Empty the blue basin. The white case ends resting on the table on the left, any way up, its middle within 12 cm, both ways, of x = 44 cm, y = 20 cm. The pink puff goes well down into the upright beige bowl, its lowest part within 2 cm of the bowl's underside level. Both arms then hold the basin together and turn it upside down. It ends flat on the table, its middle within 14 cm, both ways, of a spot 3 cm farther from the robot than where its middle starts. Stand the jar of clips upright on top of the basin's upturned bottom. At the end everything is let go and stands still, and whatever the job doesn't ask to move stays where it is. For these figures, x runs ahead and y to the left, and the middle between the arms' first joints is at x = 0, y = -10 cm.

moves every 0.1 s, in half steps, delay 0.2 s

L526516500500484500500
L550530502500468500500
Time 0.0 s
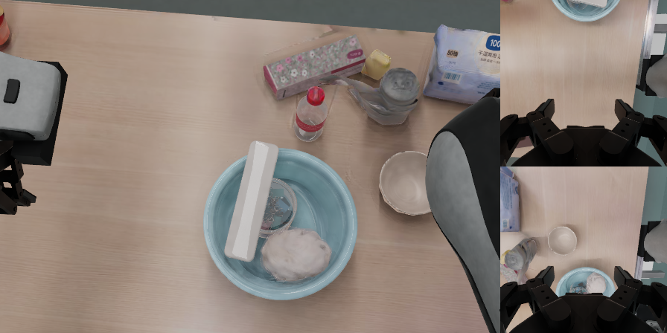C572 R565650292501600498492498400085e556565176 L439651299501600500494501400085e430566181

L575546502500456500500
L587558502498450500500
L591566502498448500487
L588566504498446500487
L586566504498446500490
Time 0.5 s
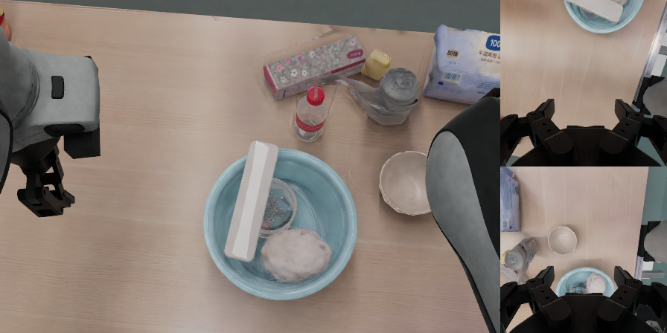C572 R565650292501600498492498400085e556565176 L449655300501600501515501401083e433565183

L586566504498446500500
L586564504498446500500
L586564504498446500500
L586564504498444500500
L588564504498444500500
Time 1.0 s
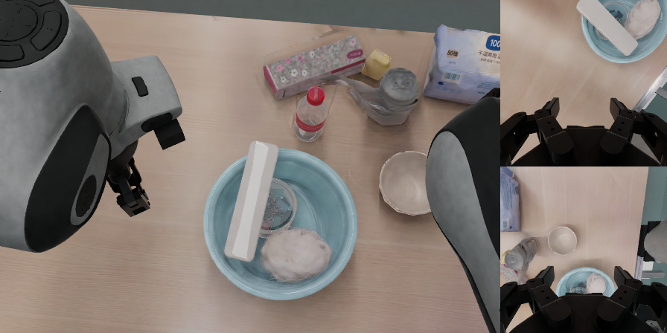C572 R565650292501600498492498400085e556565176 L465665300500600501546501411072e437562189

L588562506498444498500
L588560508498444498500
L589560512496444497500
L589558512496444497500
L587556512496448497500
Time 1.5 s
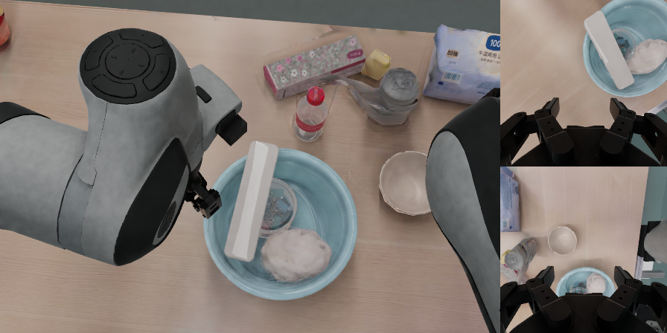C572 R565650292501600498492498400085e556565176 L480675300499600502573502432072e442560198

L579552513497454495500
L567546513496460497500
L545534511496472497500
L537528512496478499500
L531524511498480500500
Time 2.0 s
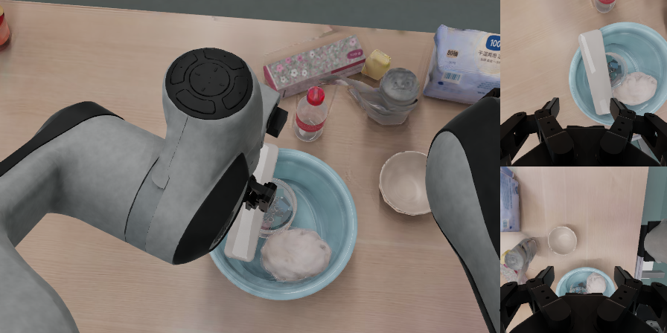C572 R565650292501600498492498400085e556565176 L494683300499600501589501455072e446558210

L529524511498482500500
L529522509500484500500
L525522508500486500500
L523522508500486500500
L523520508498486500500
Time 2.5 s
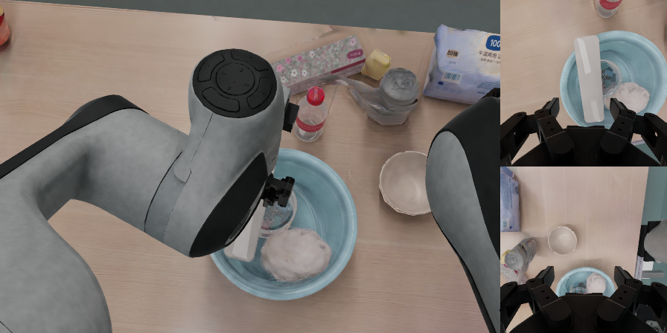C572 R565650292501600498492498400085e556565176 L499685300500600500594500465072e447558216

L523520508498488500500
L519518507498490500500
L513514506500494500500
L509512506
L507510507
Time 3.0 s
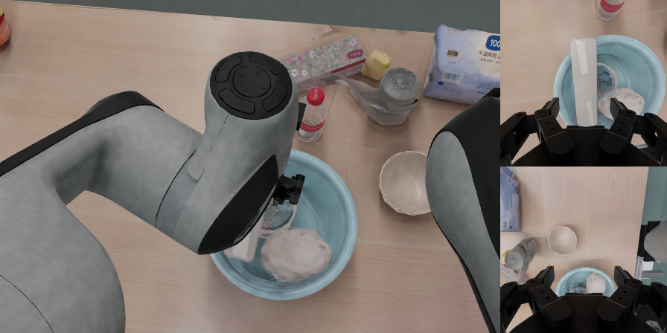C572 R565650292501600498492498400085e556565176 L502687301500600500596500472072e447558219

L505508507
L505508505
L505510505
L505510505
L505510505
L505510505
L505510505
L504508503
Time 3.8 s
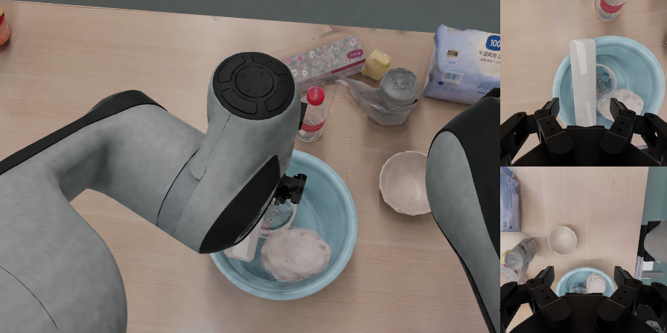C572 R565650292501600498492498400085e556565176 L502687301500600500596500472072e447558220

L504506503
hold
hold
hold
hold
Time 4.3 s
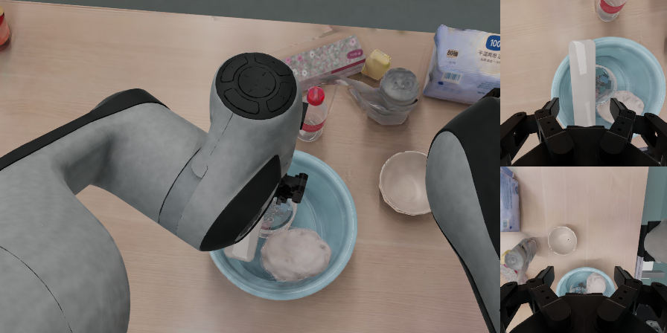C572 R565650292501600498492498400085e556565176 L503689301500600500596500473072e447558222

hold
L498524502507496497500
L497546504511494496500
L496560501513494496500
L493564495511494498500
L493548493507496497500
L493540493
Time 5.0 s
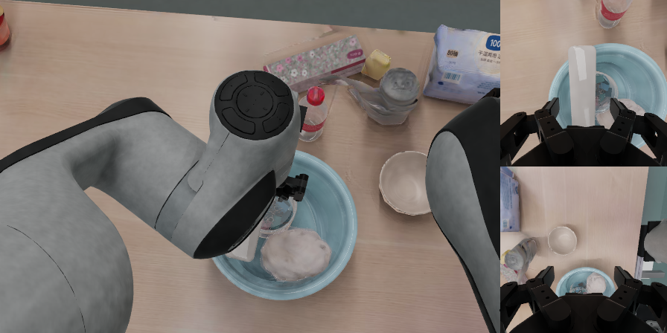C572 R565650292501600498492498400085e556565176 L503693303501600506597500475072e447559226

L493532495
L490530496
L491528494
L491528494
L491528492
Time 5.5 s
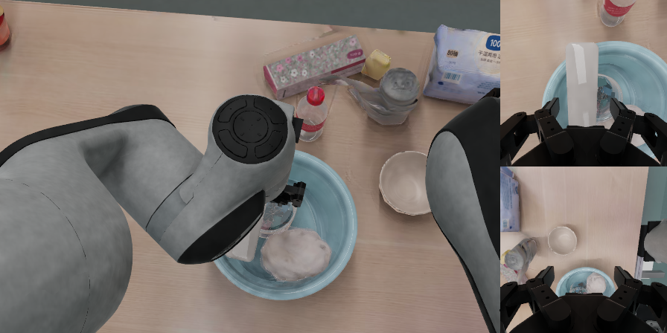C572 R565650292501600498492498400085e556565176 L504700303502600509597500476072e446560233

L491528494
L489524494
L488518496
L486512498
L486508500
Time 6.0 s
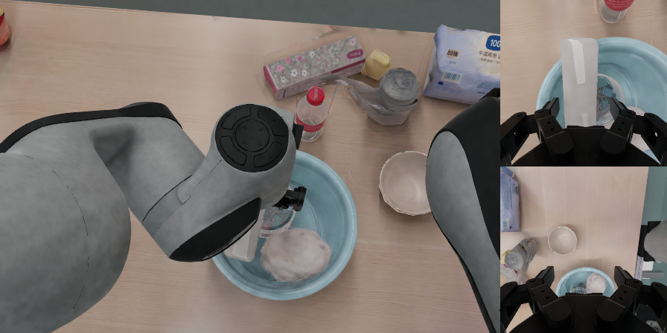C572 R565650292501600498492498400085e556565176 L504703303503600509597500476072e446561238

L486504500
L486504500
L486504500
L486504500
L486504500
L486504500
L488504498
L490504496
L495502495
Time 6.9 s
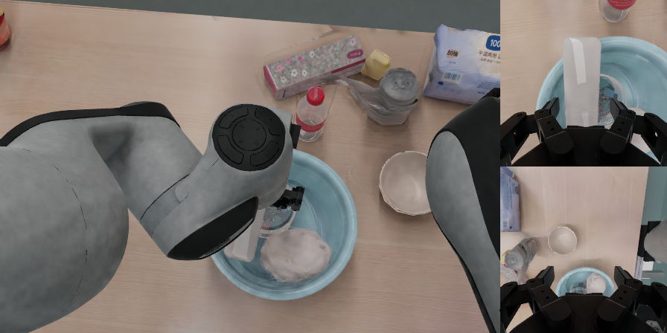C572 R565650292501600498492498400085e556565176 L503704303503600508597499477072e445561240

L499500496
hold
hold
hold
hold
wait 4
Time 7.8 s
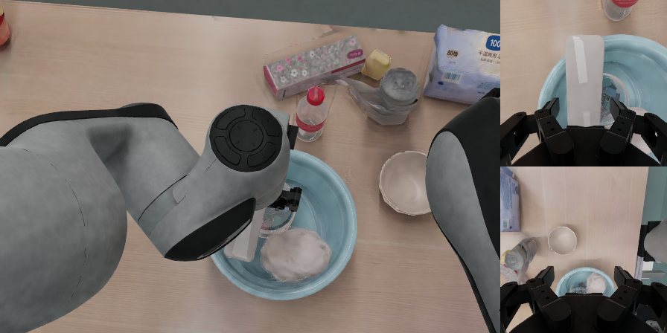C572 R565650292501600498492498400085e556565176 L503705302503600508597499477072e445561240

L496498501
L496498501
L498498502502500502460
L498498502502500502460
L498498502502500502460
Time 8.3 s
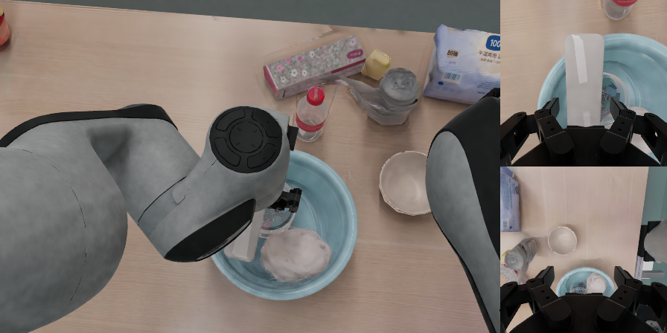C572 R565650292501600498492498400085e556565176 L503705302502600508597499477070e445561240

L498498500500498500460
L500498500500498500460
L496500499500498502460
L498500500500498500460
L498500500500498500460
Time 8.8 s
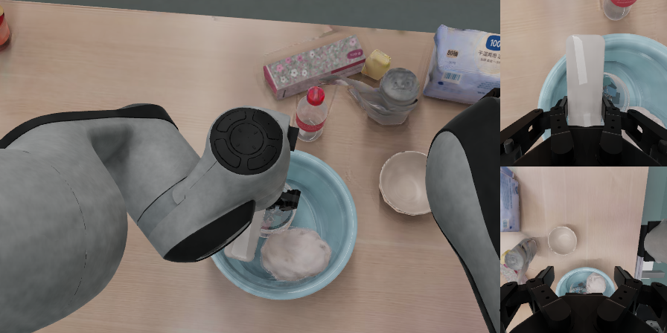C572 R565650292501600498492498400085e556565176 L503705302502600509597500476043e445561239

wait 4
L496470499
L496440501
L494412501
L490420498501502506490
L467428503501504508490
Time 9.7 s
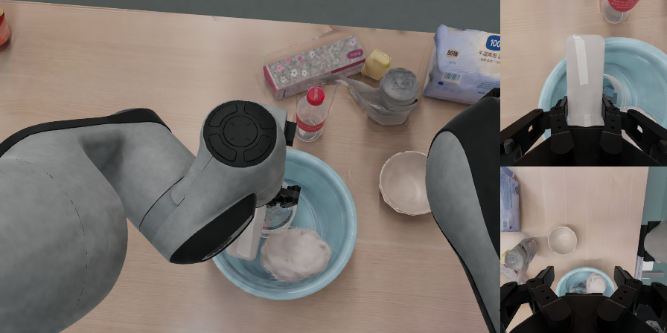C572 R565650292501600498492498400085e556565176 L503702303505600508598497478043e446560236

L446442508499504508490
L446460506495504505490
R482518497496504501500 L432480509493502503490
R462538496491510503500 L425496510491504503490
R444556493489514504500 L417506513491504503490
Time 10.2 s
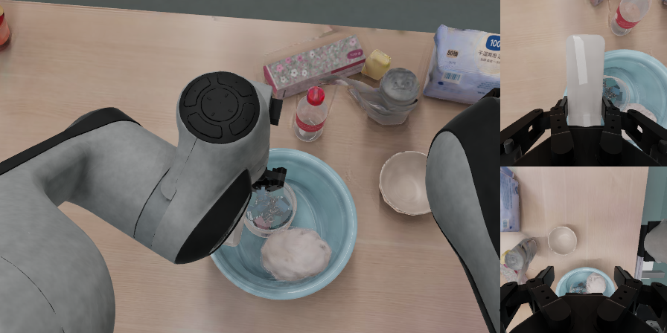C572 R565650292501600498492498400085e556565176 L496691306502599510598500478043e447558221

R448552494489512504500 L438506508492504501490
R446558495489514504500 L435506512492502501490
R444560497489516504500 L433506516492502501490
R438564496489518504500 L422508520492504501490
R448554496491514505500 L437508516492504501490
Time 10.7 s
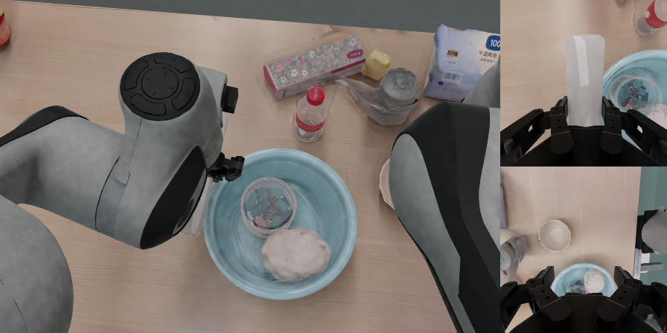C572 R558657291499600492486492401085e555563180 L482692310501600508598501478043e445558220

R446556495489516504500 L432510519492504501490
R442558495489516504500 L430512521492504501490
R436564494489518506500 L421516526492504501490
R446556495491516505500 L436514520492504501490
R446558493489516504500 L433516524492504501490
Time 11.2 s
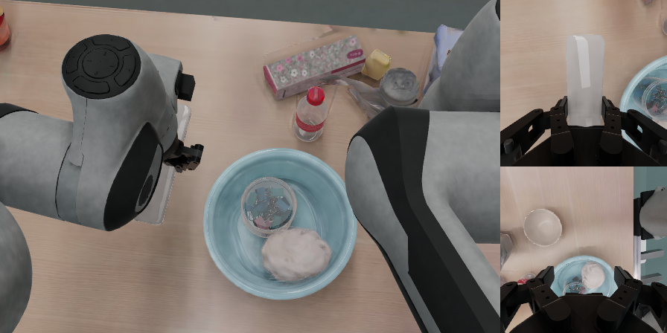C572 R548666291497599486478485403085e555560187 L467693314501600507598501479043e444558222

R444560493489516504500 L433518526492506501490
R438566494487518504500 L424518532492506501490
R448556494489516504500 L438516531492506499490
R442560493489516504500 L437520537492504499490
R436564494487518506500 L437528538492506499490
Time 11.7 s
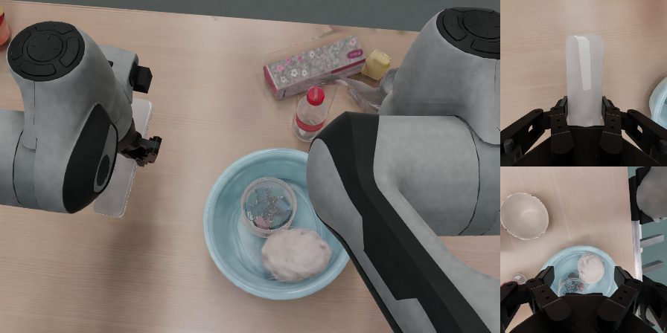C572 R539675290493598480471479407085e555558196 L453695317499600504598502479043e441558226

R432566493487518504500 L437532540492506499490
R430572493485520504500 L439548541494504497490
R428574494485520504500 L443564541494504497490
R430570497485520506500 L449574540496504497490
R445552501487516504500 L466562535497504495490
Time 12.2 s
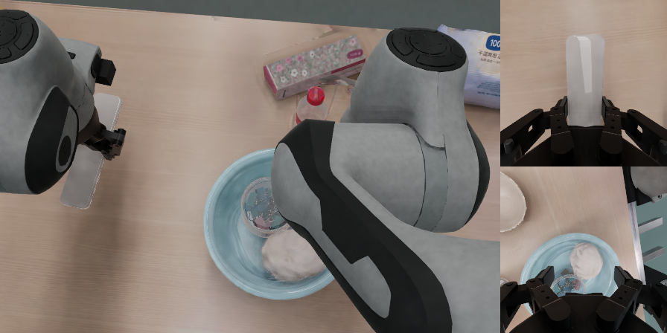C572 R529686288489596474462472412085e554557207 L439700321498600502598502479043e436559234

R463532504491510503500 L479562531497504495490
R479516507495508503500 L487556528
R485506508498506502500 L490552527
R487504506 L492548527
R489502504 L492542525
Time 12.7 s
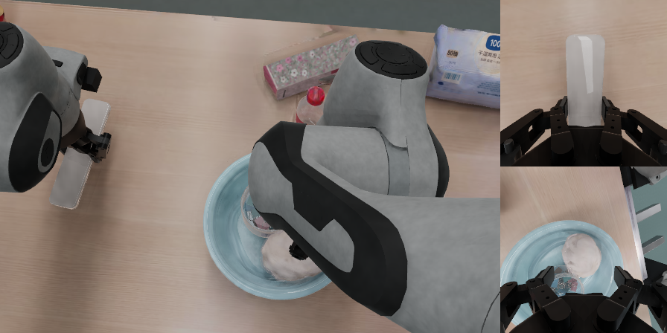C572 R522693287486594470458466416085e553557217 L433710323499600500597501477043e430562246

R489504502 L494536525
R489504502 L496530524
R490504500 L498526522
R490504500 L500526522
R490504500 L500526522
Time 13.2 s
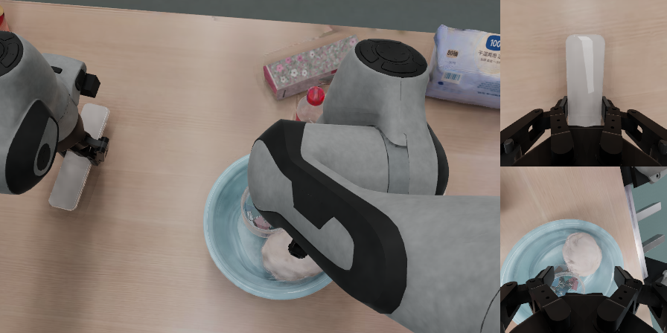C572 R522693287486594470457466416085e553557217 L430716324500600500597500476043e427565252

R490504500 L501522520
R490504500 L503516521
R490504500 L503512521
R491504503 L505508521
R493504503 L505508519
